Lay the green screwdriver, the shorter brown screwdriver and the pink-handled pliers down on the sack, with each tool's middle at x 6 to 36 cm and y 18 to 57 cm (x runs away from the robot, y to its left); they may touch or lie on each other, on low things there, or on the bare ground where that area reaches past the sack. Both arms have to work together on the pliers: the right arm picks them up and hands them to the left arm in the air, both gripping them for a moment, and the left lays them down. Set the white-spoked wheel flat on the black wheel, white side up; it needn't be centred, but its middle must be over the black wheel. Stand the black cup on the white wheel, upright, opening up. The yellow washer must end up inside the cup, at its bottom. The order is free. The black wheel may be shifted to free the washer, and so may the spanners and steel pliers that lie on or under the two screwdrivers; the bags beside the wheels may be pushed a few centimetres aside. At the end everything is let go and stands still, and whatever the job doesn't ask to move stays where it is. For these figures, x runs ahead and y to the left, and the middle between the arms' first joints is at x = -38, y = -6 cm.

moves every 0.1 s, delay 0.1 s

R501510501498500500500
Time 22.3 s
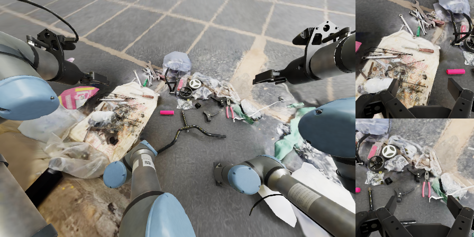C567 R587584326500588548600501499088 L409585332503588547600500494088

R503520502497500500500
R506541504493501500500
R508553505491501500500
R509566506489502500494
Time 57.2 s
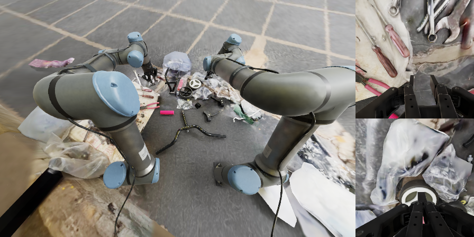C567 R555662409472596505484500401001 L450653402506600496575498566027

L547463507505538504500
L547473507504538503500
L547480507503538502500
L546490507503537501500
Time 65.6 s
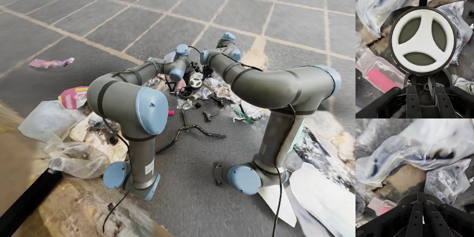C567 R549665409469594486543500410001 L517665395518598508543499410024

R485501495499490502500 L496495487502490497500
R484501495499489501500 L495495487502490497500
R483502495499489501500 L495495487502489497500
R484502495499489501500 L494495488502490498500
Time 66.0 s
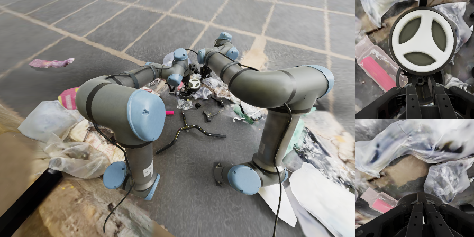C567 R545665408470594481555500416001 L515666389520597511554499416024

R483502495499490501500 L494495489502489498500
R482501495499489501500 L494495489503489498500
R481502495499489501500 L493495488503489498500
R483502495499490501500 L494494490503491498500
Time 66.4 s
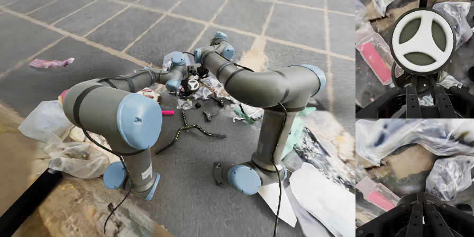C567 R539665407472593477565501424001 L513666384520597516565499424024

R483502496499490501500 L494494491502491498500
R482502496498490501500 L495495492502490498500
R481502496498489501500 L494495491502489498500
R482502496498490501500 L494495492503490498500
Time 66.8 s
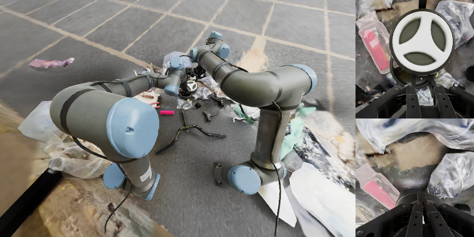C567 R534665406474593473574501432001 L510666380519596519574499433024

R483502496499490501500 L495495493503491498500
R484503497499490500500 L495496495503491498500
R485503497499491500500 L496496496502491499500
R485503498499492500500 L496496496503492499500
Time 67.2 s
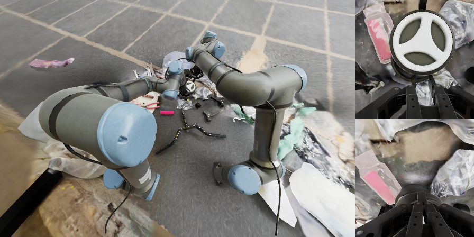C567 R529665405477592470581501441001 L508666377519596523580499441024

R489503498499494501500 L498495498502494499500
R490503499499494501500 L498496499503495499500
R491503499498494501500 L499496500502494499500
R489503499498494500500 L498497500502494499500
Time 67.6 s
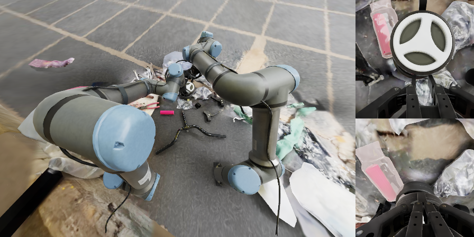C567 R526665405479592467586501448001 L507666376517595527585499448024

R490504499499494500500 L499497500502494499500
R491504499499495500500 L499497501502495499500
R492504499499495500500 L499496501502495499500
R494503499499497500500 L499495502502497499500
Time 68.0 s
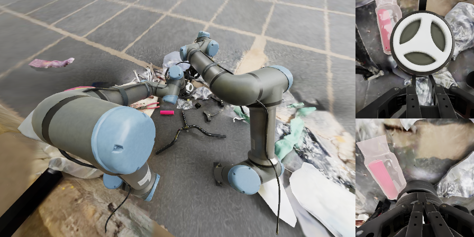C567 R523666406481592465589501454001 L507667375516595528589499454024

R495504498499497500500 L499496502502498499500
R495504498 L500497502502498500500
R494505499499497500500 L500498502
R495505499 L499498502501498500500
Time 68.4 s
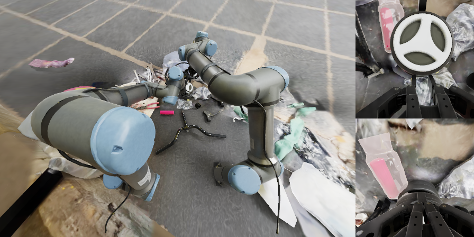C567 R522666406482592465590501456001 L506667375516594529590499456024

R495505499 L499499502501498499500
R496504498499498500500 L499500502
R495504499 L499500502
R496503498 L499499502
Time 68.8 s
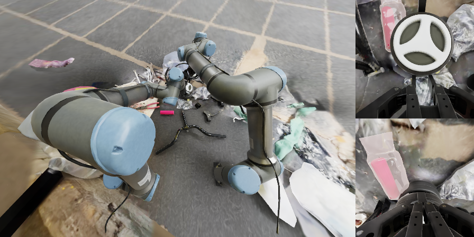C567 R521667406483592464591501458001 L506668375515594530591499458024

R497504498 L500499502
R498504498 L500500503
R498505498 L500500503
R498505498 L500500502
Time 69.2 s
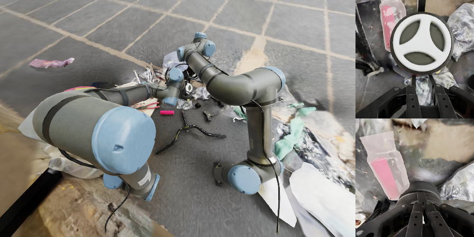C567 R521668406483592464591501459001 L506669375515594530591499458024

R498506498 L500500502
R498505498 L500500502
R498505498 L500500502
R498505498 L500500502
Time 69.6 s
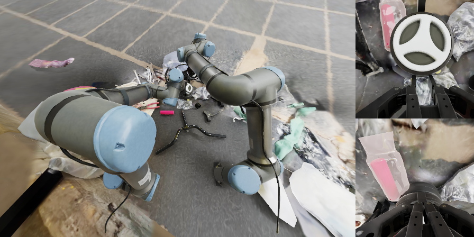C567 R521669406483592464591501459001 L506669375515594530591499458024

R498505498 L500500503
R498505498 L500500502
R498504498 L500499502
R498503498 L500499502
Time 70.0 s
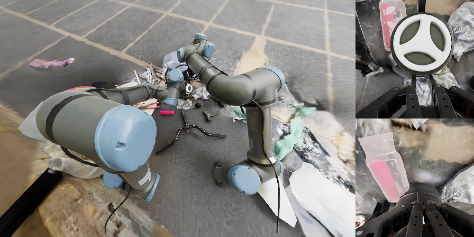C567 R521669406483592465591501459001 L506670375515594530591499458024

R498502498 L500498501
R498502498 L500498501
R498502498 L500498501
R498502498 L500498502
R498502498 L500498502
R498502498 L500498502
R498502498 L500498502
R498502498 L500498502
R498502498 L500498502
R500500504 L497499493501498500500
R503498510 L495500485500497500500
R506483517 L502507484498488501500
R509469519 L513512491497480502500
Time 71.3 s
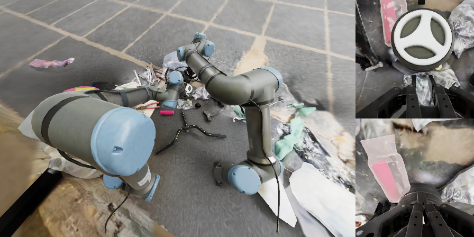C567 R521668408483592464591501459001 L505671372514594530592499461024

R508462519 L515519498497481502500
R508466517 L509521500498489502500
R505481510 L503518504499497500500
R502493504 L502513507
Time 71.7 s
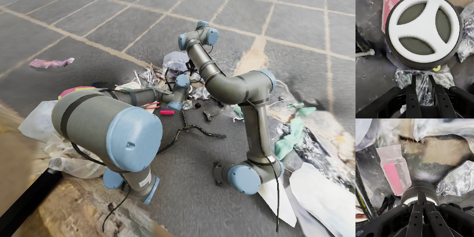C567 R524654415483592464591501459001 L509678370506596529598500479024

R501503499 L501504511
R500502500 L501499513
L501495514
L501496515
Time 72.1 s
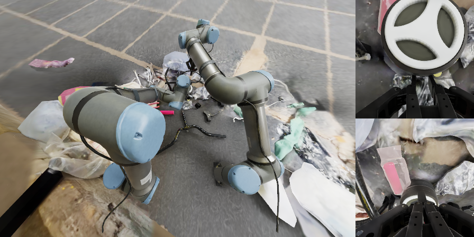C567 R524655415483592464591501459001 L510679374507595529598500479024

L501496517
L501497519
L500498513
L499499507
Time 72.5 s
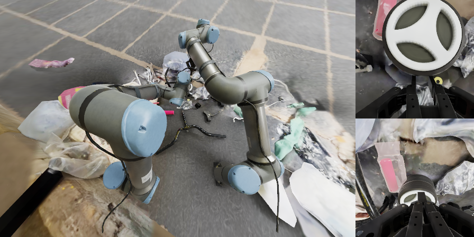C567 R524655415483592464591501459001 L510678379507595529598500479024

hold
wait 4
L495490488
L490481476
L479463463
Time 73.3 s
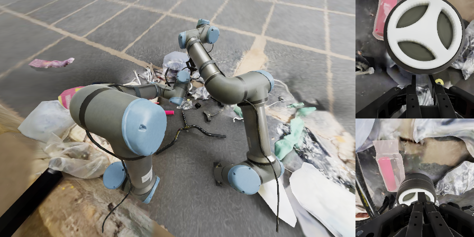C567 R524655415483592464591501459001 L509677378507595529598500479024

L473451462501499500500
R506500488505495501514 L457450466501497500500
R512500475511491501513 L446457473501496500500
R520499455520484502532 L434465479501495500500
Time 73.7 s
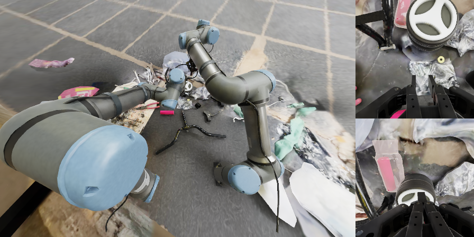C567 R525656413484593466592502462006 L498661365506595530598500481024

R523497447525480502521 L433467481502496500500
R524501438528477502533 L432469482502495500500
R521502439528477502522 L432469483502495500500
R517506439528477503522 L432469483501495500500
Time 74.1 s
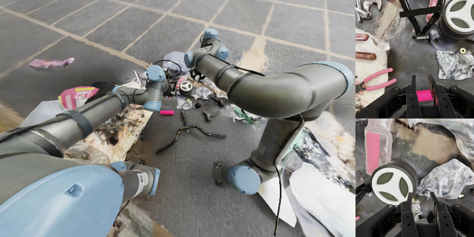C567 R534657391487599495599512491042 L470648358504595532599500488024

R515509439528477503514 L432469482501495500500
R512512439528477502512 L432470482501495500500
R510514439528477502505 L433470482502495500500
R509515440528477502507 L443475485502496500500
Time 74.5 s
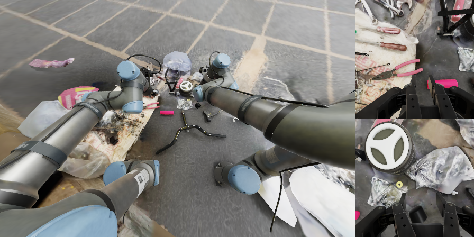C567 R539662369482595525596512524059 L446638352502594533600500494024

R509515440528477503500 L454479488501497500500
R507512449524481502505 L476489493
R506510457520484502500 L490495497
R502505477511492501500
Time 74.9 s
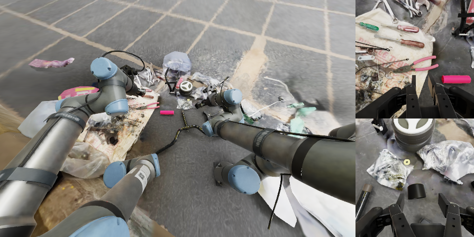C567 R542667352471585545588504548063 L434633349501594534600500497024

R501502489505496500500
hold
hold
hold
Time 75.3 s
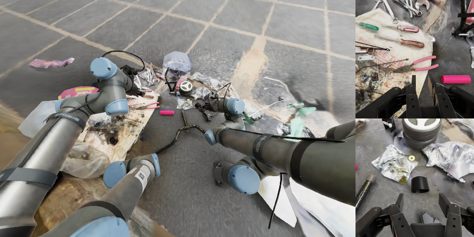C567 R542668348469581549585501553064 L434632349501594534600500497024

hold
R497510505
R493521511500498500500
R490529516
R490528517
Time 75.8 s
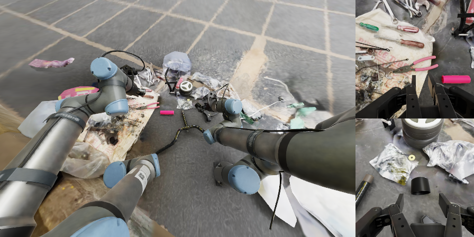C567 R541672350468581549584501554064 L434632349501594534600500497024

R490525515
R491523514
R494513508500499500460
R498506504500499500460
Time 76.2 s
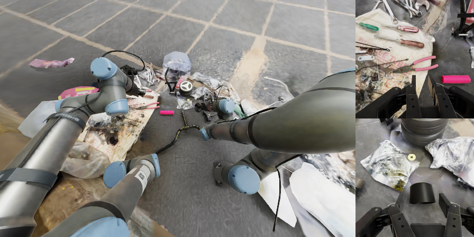C567 R537682355468581548584501555064 L434632349501594534600500497024

R499499501500500500460
R500500501500500500460
R500500501500500500460
R500500501500500501460
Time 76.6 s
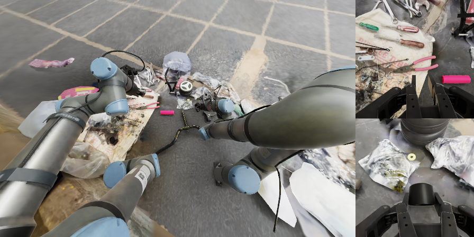C567 R537682355468581548583501555046 L434632349501594534600500497024

R500500501500501501460
hold
hold
hold
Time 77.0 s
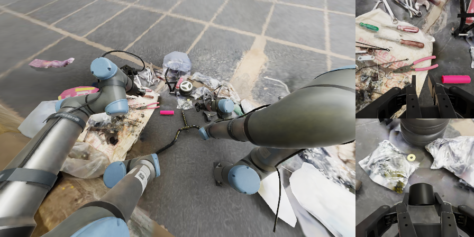C567 R537682356467581548584501555046 L434632349501594534600500497024

hold
R500488500
R500477500
R500464500
R500463500
R500475500
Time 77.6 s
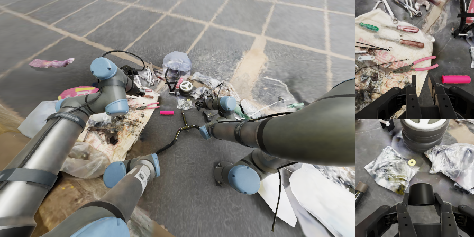C567 R537672355467581548584501555046 L434632349501594534600500497024

R500489501
hold
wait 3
R497495504494503500490
R495490508487507500490
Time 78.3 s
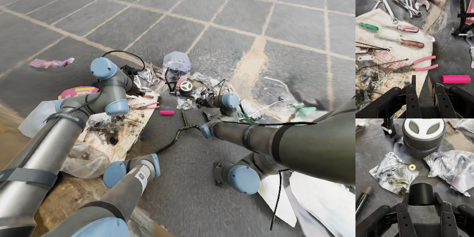C567 R537669356467582548584501554046 L434632349501594534600500497024

R491480514477513500490
R490476517472517500490
R487473520469519501490
R487476521468519501490
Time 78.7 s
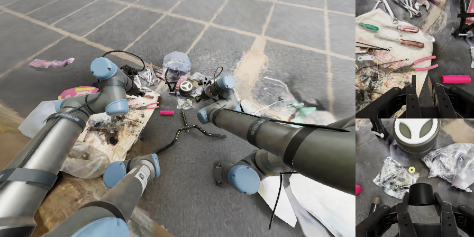C567 R533661362474593524592517535046 L434632349501594534600500497024

R486481523467519501490
R485484524467519501490
R484490525468519501490
R483492527468518501490
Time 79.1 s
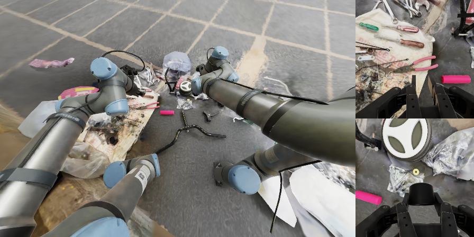C567 R529656369475597495596526507046 L434632349501594534600500497024

R482497529467518500490
R481499530467519500490
R481501531467519500490
R480501532468519501490
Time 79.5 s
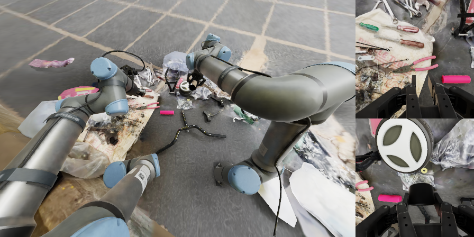C567 R522654380469588463594523474046 L434632349501594534600500497024

R480502532467519501490
R480503532467519500490
R483512527473516500490
R487521521479512500490
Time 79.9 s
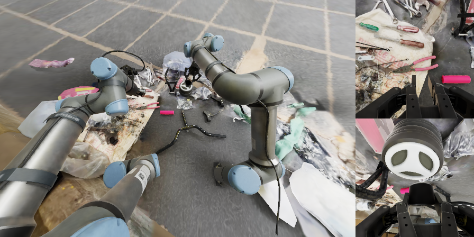C567 R514655393455565439583505444046 L434632349501594534600500497024

R493523510489506500490
R497518505494503500490
R500510499
R500506499
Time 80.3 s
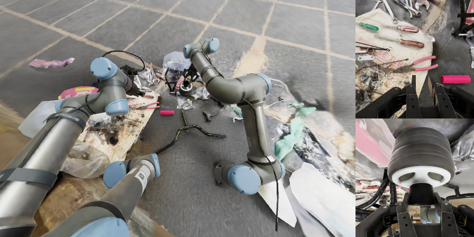C567 R512661395451558435580500440046 L434632349501594534600500497024

R500502500500500500523
R500501500500500500523
R500501500500500500523
R500500500500500500518
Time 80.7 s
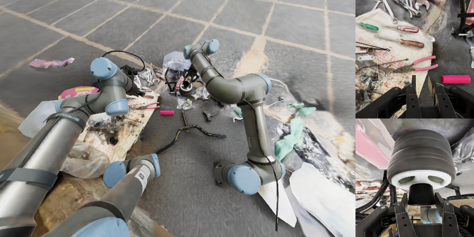C567 R512662395451558435580500439063 L434632349501594534600500497024

R500500500500500500505
hold
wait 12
R504488505
R508477511
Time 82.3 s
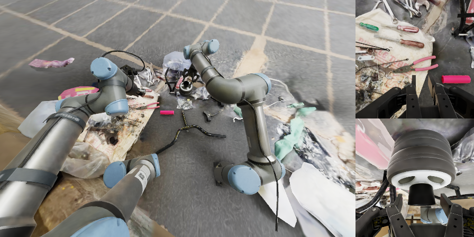C567 R513661395451558435580500439068 L434632349501594534600500497024

R513469503509496496494
R514472491517492492494
R512481473525488487487
R508487468528487486492
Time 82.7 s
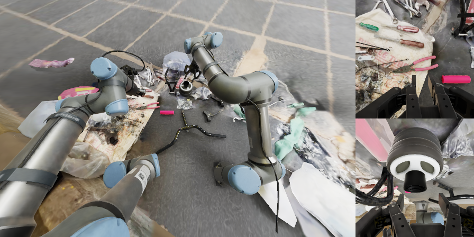C567 R517652394461572443584503446062 L434632349501594534600500497024

R507497461529486485486
R506496462529486486492
R505504464529487486486
R503509466530488487492
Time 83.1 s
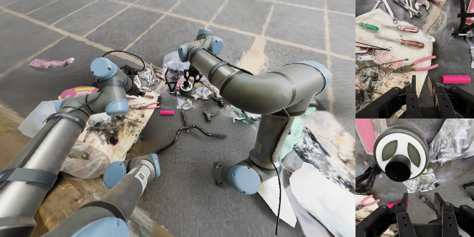C567 R520652380485593468593502463048 L434632349501594534600500497024

R500524470532490488487
R498534473532491488493
R496541480528494491491
R495539485523496493500
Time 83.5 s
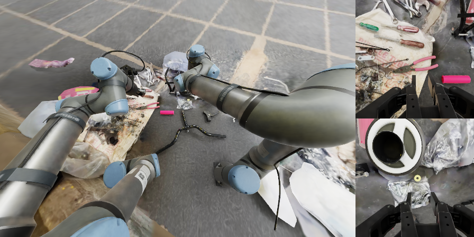C567 R519664370502600505597500474035 L434632349501594534600500497024

R496523493513498497500
R498509496506499499500
R499497501
hold
